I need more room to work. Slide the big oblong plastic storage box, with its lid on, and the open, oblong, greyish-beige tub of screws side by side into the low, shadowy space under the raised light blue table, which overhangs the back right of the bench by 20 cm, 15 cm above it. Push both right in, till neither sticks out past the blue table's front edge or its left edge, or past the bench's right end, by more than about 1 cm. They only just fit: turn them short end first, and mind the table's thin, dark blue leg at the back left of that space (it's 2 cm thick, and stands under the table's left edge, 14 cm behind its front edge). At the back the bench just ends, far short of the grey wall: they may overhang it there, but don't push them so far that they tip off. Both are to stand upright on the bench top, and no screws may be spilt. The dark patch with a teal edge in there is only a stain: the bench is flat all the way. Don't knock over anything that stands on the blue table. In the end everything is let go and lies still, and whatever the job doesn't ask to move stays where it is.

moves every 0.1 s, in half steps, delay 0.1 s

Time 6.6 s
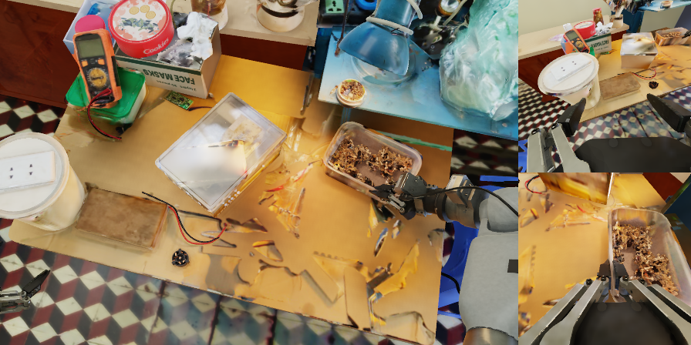C567 R565738340441569541547488588008e573659234 L399701294536558573588505453100e372657149

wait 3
R502500500500506500493
R504500501500512500493
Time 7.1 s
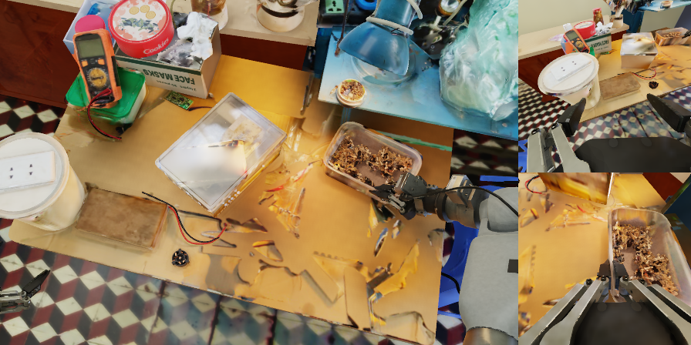C567 R566738340441570542548489587008e574660232 L399701294536558573588505453100e372657149

R507498504500524500493
R506494507500532500493
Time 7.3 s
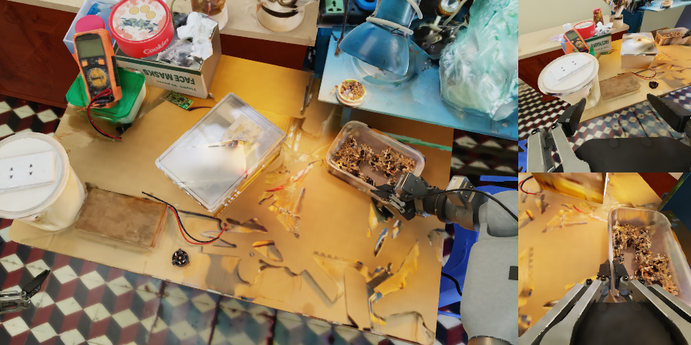C567 R567738341445570546556489582008e576662227 L399701294536558573588505453100e372657149

R504494507502538500493
R500494510502540500493
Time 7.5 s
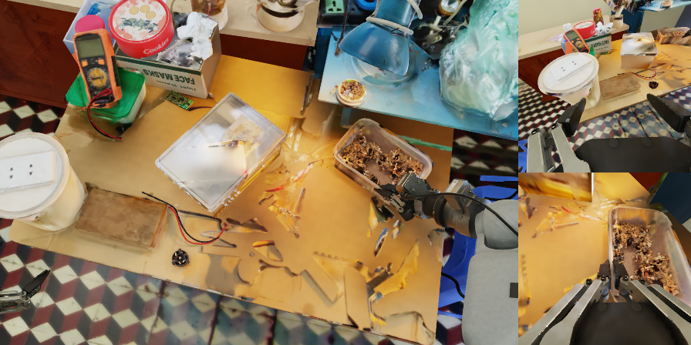C567 R569738342453570554567489573008e578665219 L399701294536558573588505453100e372657149

R499494513502540500493
R500494516502542501493
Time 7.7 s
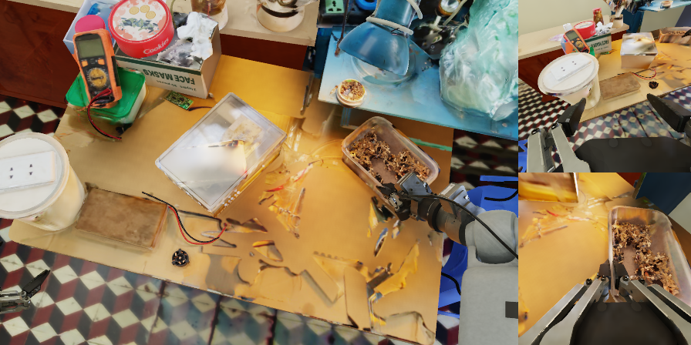C567 R570738343463570560578488562008e578668212 L399701294536558573588505453100e372657149

R503494520502542501493
R505494519502542501493
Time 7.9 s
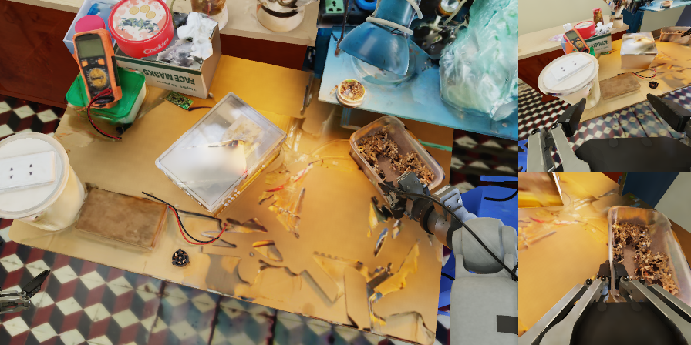C567 R572738345473570566587488548008e576672208 L399701294536558573588505453100e372657149

R506494523502542501493
R508494525502542501493
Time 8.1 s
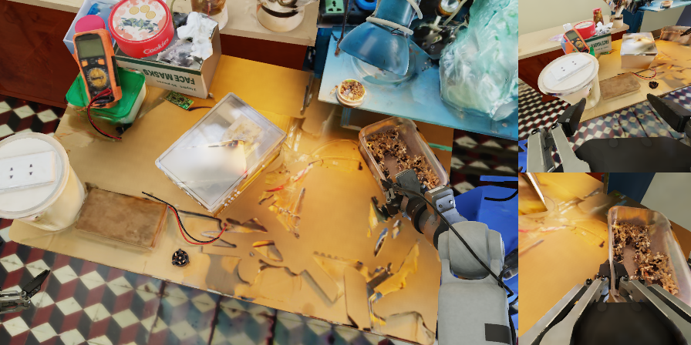C567 R573738347484570570594488533008e573676206 L399701294536558573588505453100e372657149

R510496526502544501493
R513496528502544501493
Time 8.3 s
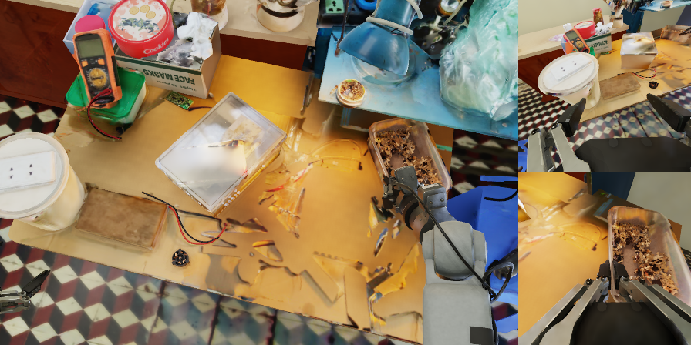C567 R575738350496570571598488517008e568680206 L399701294536558573588505453100e372657149

R513496530500542502493
R515496529500542502493
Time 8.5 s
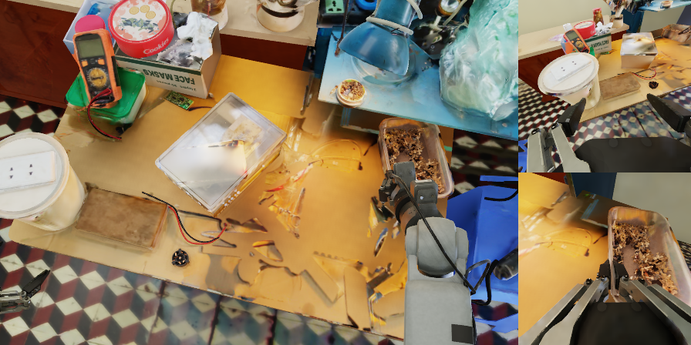C567 R577738353507570571599488501008e564682208 L399701294536558573588505453100e372657149

R517496527500534500493
R514498523500526498493
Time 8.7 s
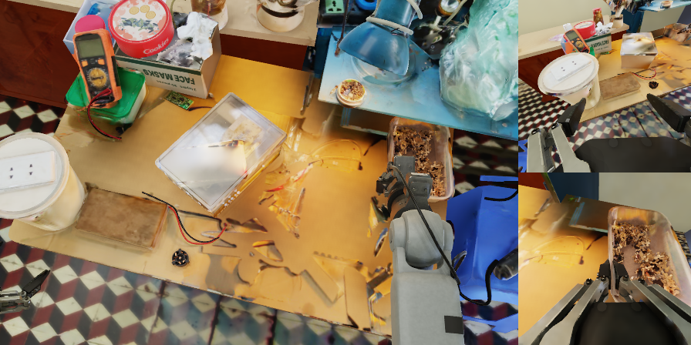C567 R579738356517570570599489488008e564682211 L399701294536558573588505453100e372657149

R510500518502518500493
R505500511500510500493
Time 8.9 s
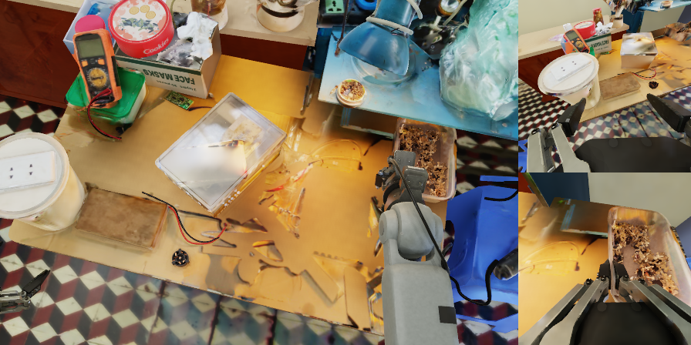C567 R581738358522569568597488481008e563682214 L399701294536558573588505453100e372657149

R501500506
hold
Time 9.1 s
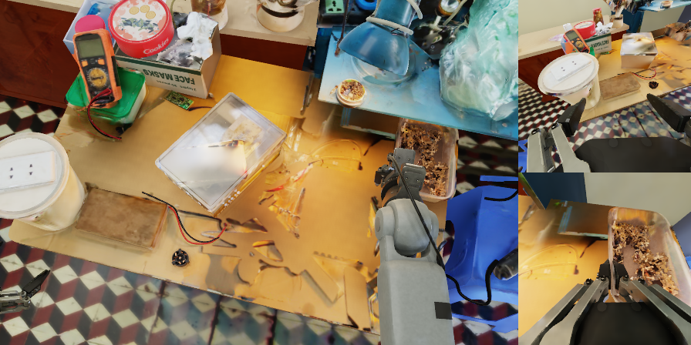C567 R581738358523570568597488479008e562682215 L399701294536558573588505453100e372657149

hold
hold
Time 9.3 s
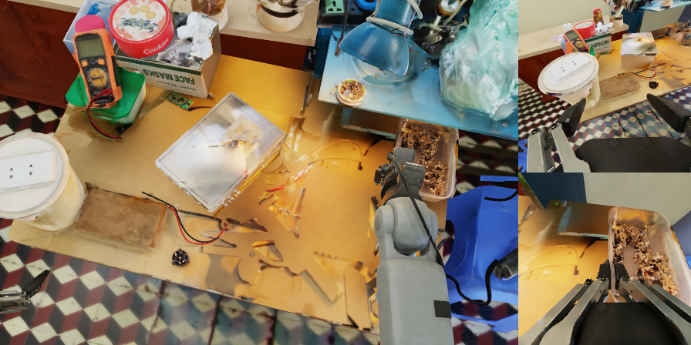C567 R581738358523570568597488479008e562682215 L399701294536558573588505453100e372657149

R498498499504500501521
R497498497509498502521
R496496491519492504518
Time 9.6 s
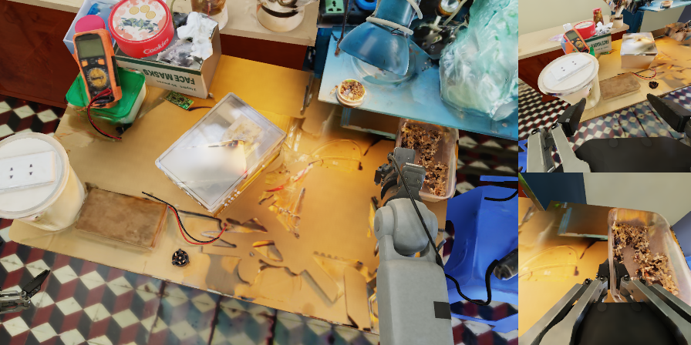C567 R581737358523568570597489479023e562682213 L399701294536558573588505453100e372657149

R495496489530486503506e537494438
R495502481532484503500e534494434
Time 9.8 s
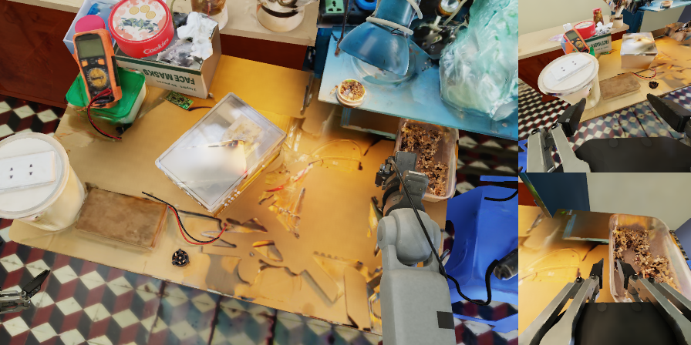C567 R581735358519559578598493482028e565682208 L399701294536558573588505453100e372657149

R491506480532484505500
R490510482528486504500
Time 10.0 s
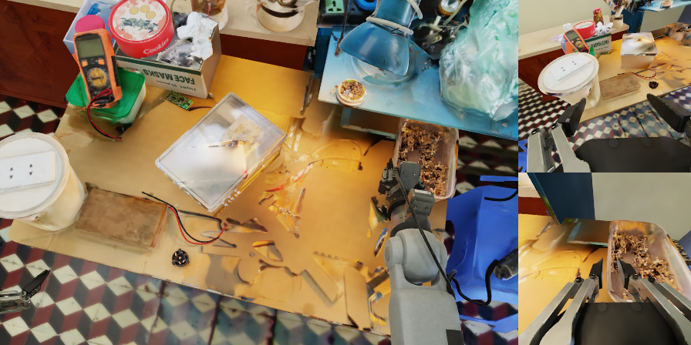C567 R579735357512549586599497488028e567682202 L399701294536558573588505453100e372657149

R498512482521490503500
R499508488513494503500
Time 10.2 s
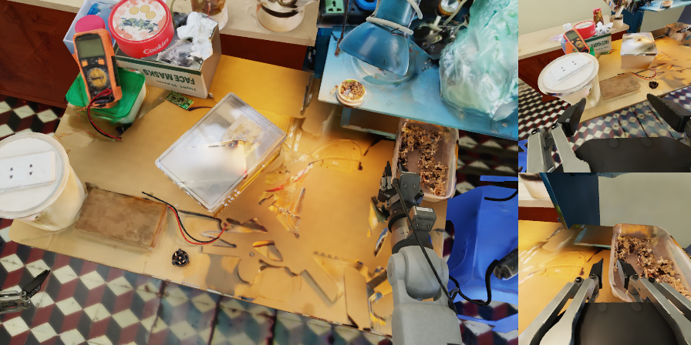C567 R579735356509542590600499491028e567682199 L399701294536558573588505453100e372657149

R500508490509496502500
R499502496504498501472
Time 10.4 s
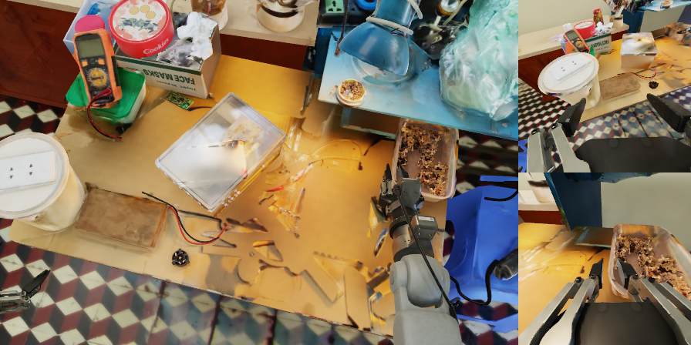C567 R579736355507539592600500493028e567682198 L399701294536558573588505453100e372657149

R501504496500498500472
R498502499500498500482
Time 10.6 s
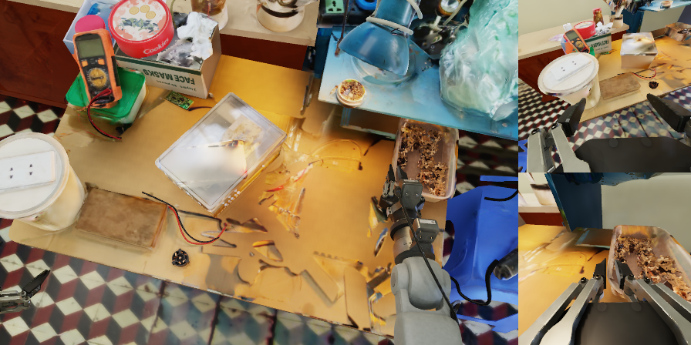C567 R580736355507539592600500493011e567682198 L399701294536558573588505453100e372657149

R498502499500500500490
R498502499500500500490
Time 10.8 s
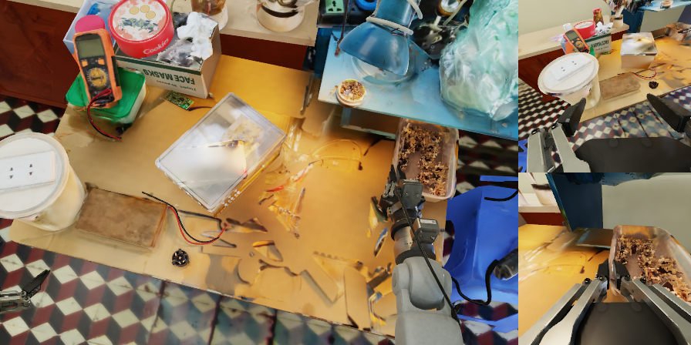C567 R580736355507539592600500493011e567682198 L399701294536558573588505453100e372657149

R498502499500500500490
R498502499
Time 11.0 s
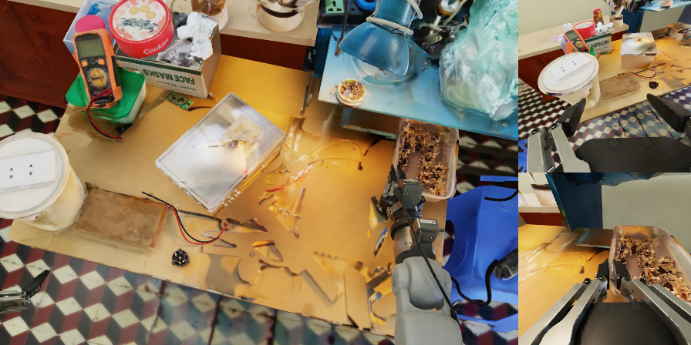C567 R579736355507539592600500493011e567682198 L399701294536558573588505453100e372657149

R498502499
R498502499
R498502499
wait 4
R500496508
R502492518
R510492543
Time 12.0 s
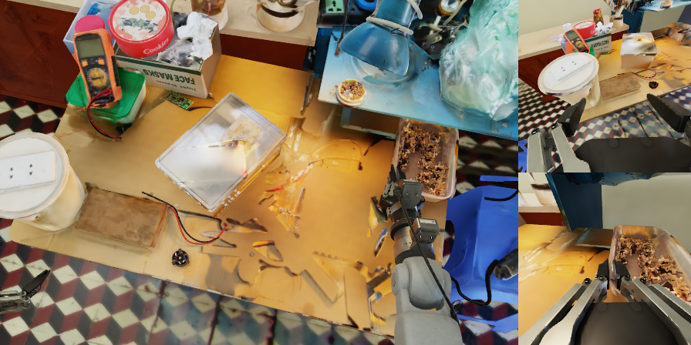C567 R580736356507539592600500493011e567682199 L399701294536558573588505453100e372657149

R515492562
R519492571502504500490
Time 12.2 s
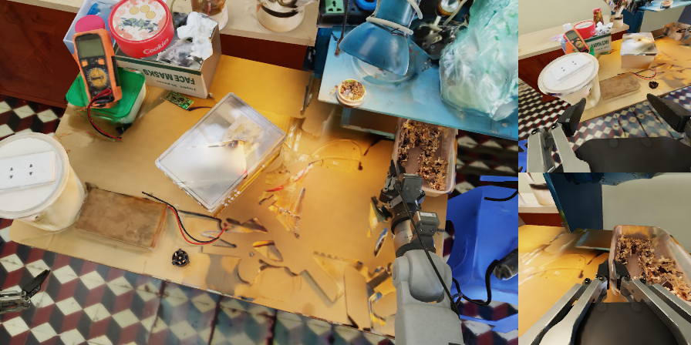C567 R580736361506539592600500493011e566682205 L399701294536558573588505453100e372657149

R523494571
R522494567
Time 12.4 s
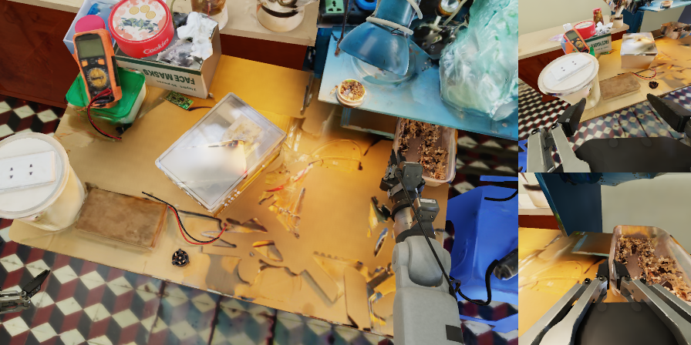C567 R581736368507539592600500492011e564681212 L399701294536558573588505453100e372657149

R525496562
R524498556
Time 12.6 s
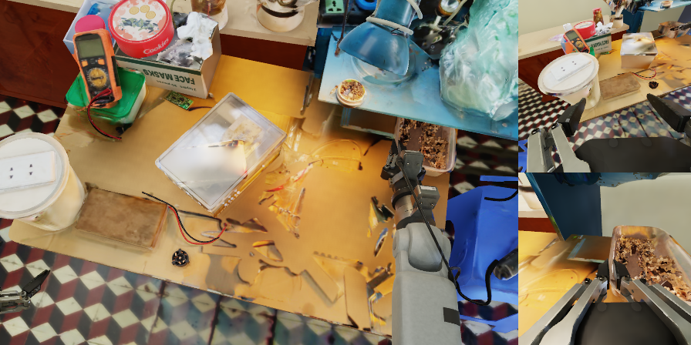C567 R583736374507539592600500492011e562680219 L399701294536558573588505453100e372657149

R521502553500504500490
R517502537
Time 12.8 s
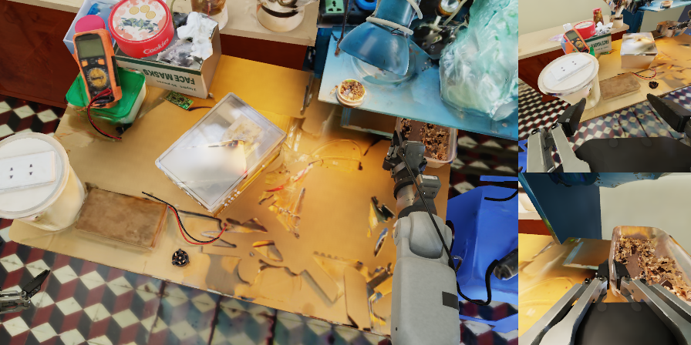C567 R584736379508538592600500491011e560678225 L399701294536558573588505453100e372657149

R512502524
R511502510
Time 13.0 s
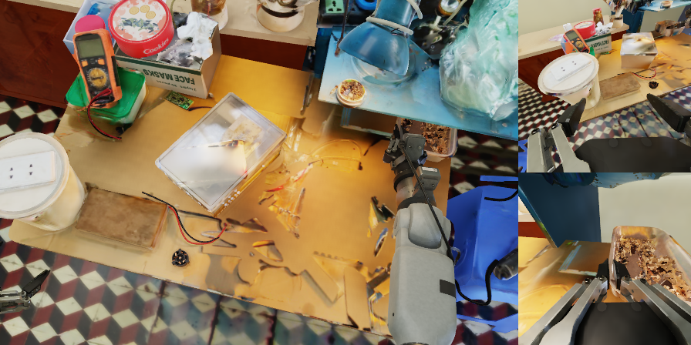C567 R585736382508538592600500491011e559676229 L399701294536558573588505453100e372657149

R507502502
R506502501
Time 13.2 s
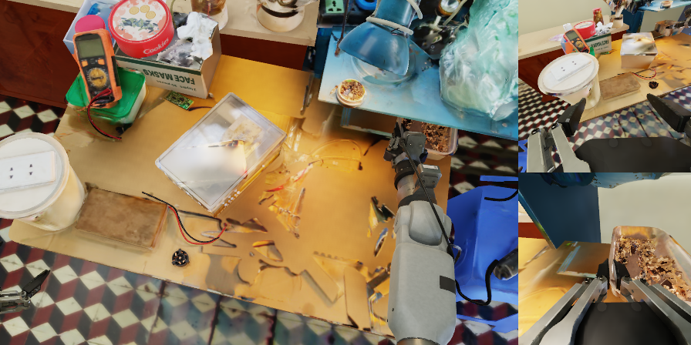C567 R585736382508538592600500491011e559676230 L399701294536558573588505453100e372657149

R506502501
R506502499
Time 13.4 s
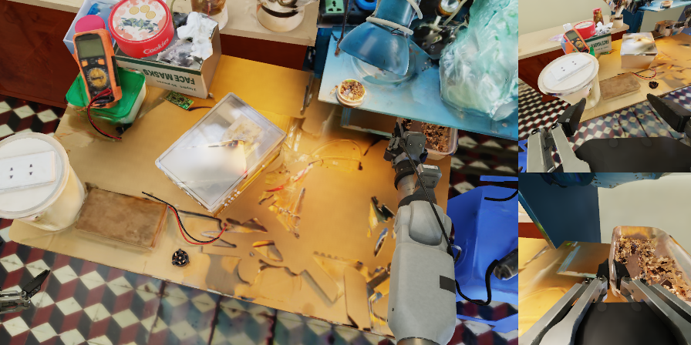C567 R585736382508538592600500491011e559676230 L399701294536558573588505453100e372657149

R506502499
R506502499
R506502499
R506502499498500499514
R506502499498500499514
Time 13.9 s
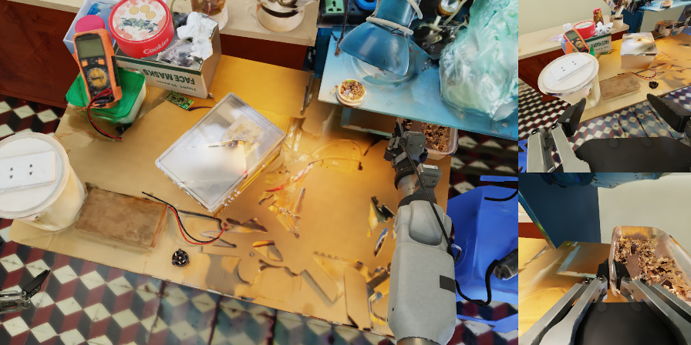C567 R585736382508538592600500491012e559676230 L399701294536558573588505453100e372657149

R506502499500500498512
R506500499
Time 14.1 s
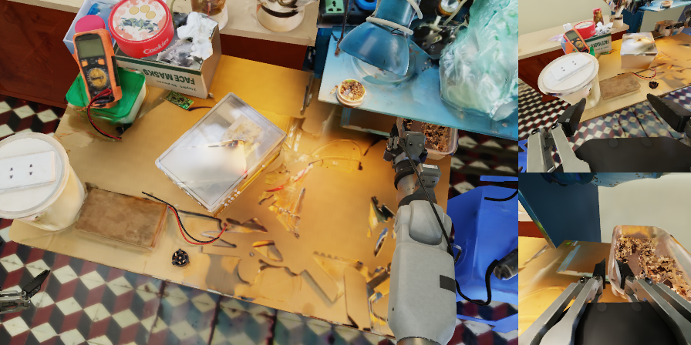C567 R585736382508539592600500491023e559676230 L399701294536558573588505453100e372657149

R504498501
R504498501
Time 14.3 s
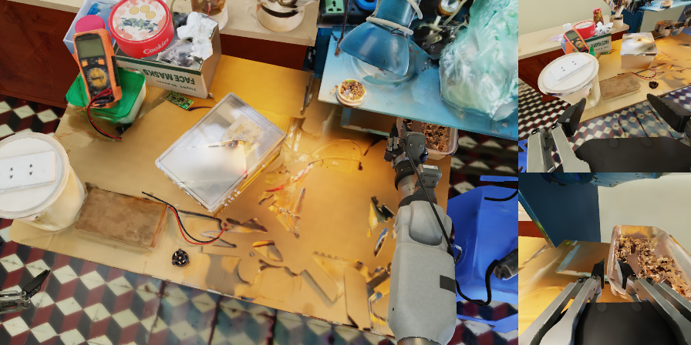C567 R585736382508539592600499491024e559676230 L399701294536558573588505453100e372657149

hold
R500492490 L507500502500502500500
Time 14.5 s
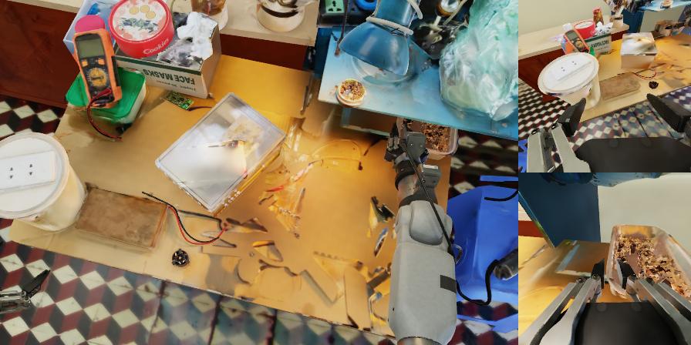C567 R586736382509539592600499491024e559676230 L399701294536558573588505453100e372657149

R497484480 L514500505500504500500
R491472461 L530500513499510502500e458496529
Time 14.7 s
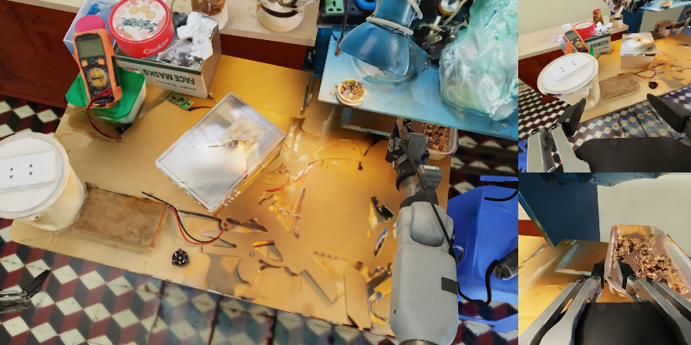C567 R587735380509539591600499491024e561677226 L400701295537558573587505452100e370657150

R485460448 L542502521497514503500e440498543
R460458429 L562502528497520503500
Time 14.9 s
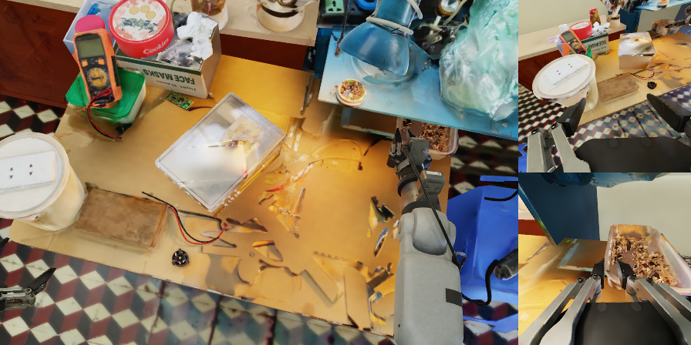C567 R586733374510540591599499490024e563679219 L403701297539559570585506448100e365658154

R436458421 L574500536497524503500
R406468416 L584500542497528503500
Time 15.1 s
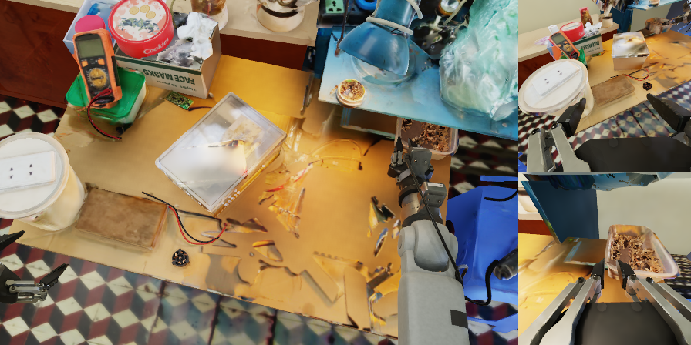C567 R582730366510540591599498490024e566681208 L411702300544561566580506441100e359660162

R396470416 L589500545497528503500e415508627
R381478426501492498500e479528412 L586506551497530503500e412494649
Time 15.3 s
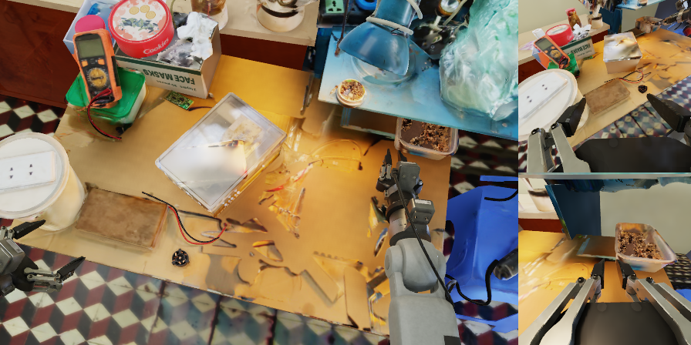C567 R573729357510540591599498490024e565683198 L420701305550562561574505433100e351661174

R375484435503488495500e473524428 L581514555495534505500
R374488446503488495493 L569520564493534506500
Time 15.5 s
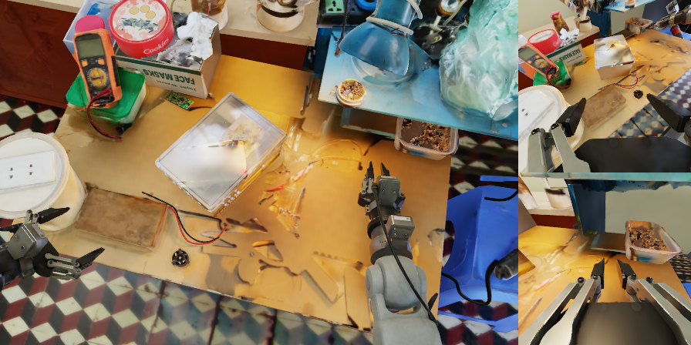C567 R561728350508540591600496494024e564686191 L428702310556564553566505425100e344660190

R371496451502486493493 L562522571493536506500
R364498456502484491491 L548532581495538505500e468454685
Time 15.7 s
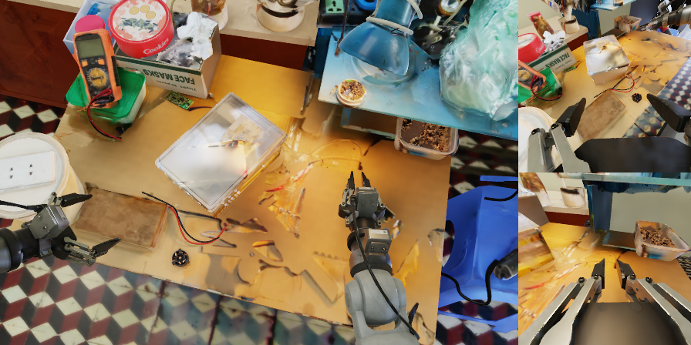C567 R549728345505539592600492498019e562687186 L435704316561566543555504416100e339659207

R366500456502484491495 L537536588495538505500e492462675
R368500456502486493493e466518471 L519546590494536510500
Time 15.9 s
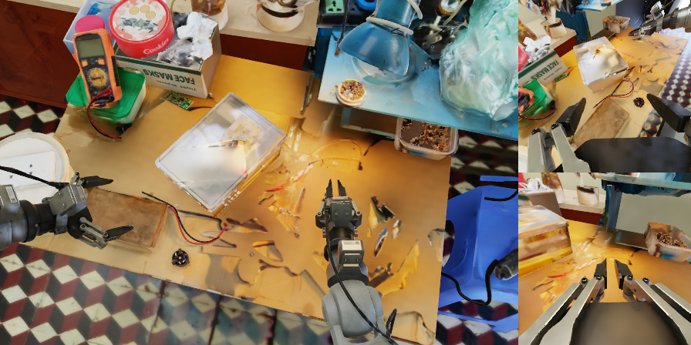C567 R537729340502539592599488503015e559688183 L440708323566567533542503409100e339657224

R370500455501486494495e460520472 L519542596494536508500
R369502453501486494495 L518538594495532505500
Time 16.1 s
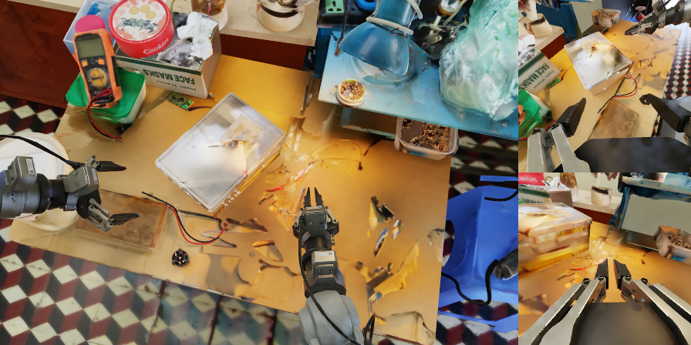C567 R524730335499540592599485508011e556690180 L442713331568570521528502404100e344658238

R372498455502486491500 L516534593495530503500
R377500458500486492500 L512532577495526503500
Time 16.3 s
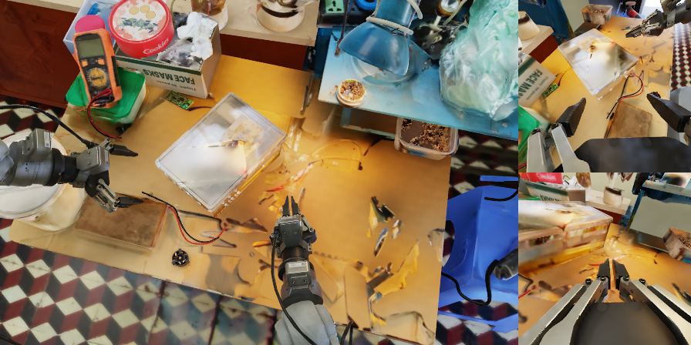C567 R512731331497539592597481512007e553691178 L444716339569571511516500401100e351660250

R386498462501486494500 L509528570497520505500
R411496470501490496500 L505522554497516503500
